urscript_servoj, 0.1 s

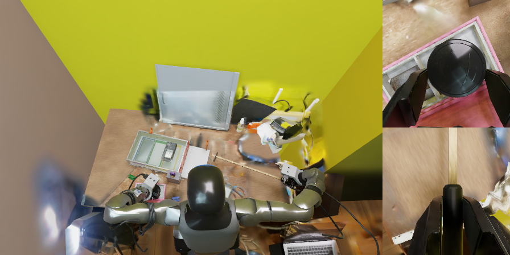R joints 11 -92 10 34 44 -25 74, 160 -374 111, 18 38 -91, 90 -44 -1, 18. L joints -42 118 -84 -36 -74 12 1, 149 243 48, 32 -20 -93, -54 -84 0, 60. Camera -143 41 1156, 50 1 -87, -3 -100 -2
servoj([0.1932, -1.5976, 0.1787, 0.6004, 0.7678, -0.4448, 1.2903]) # right
rq_move(199) # right
servoj([-0.7390, 2.0575, -1.4703, -0.6232, -1.2963, 0.2165, 0.0222]) # left
rq_move(68) # left

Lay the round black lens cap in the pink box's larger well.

rq_move(255) # right
servoj([-0.7291, 2.0324, -1.4814, -0.6103, -1.2708, 0.2031, 0.0291]) # left
rq_move(196) # left
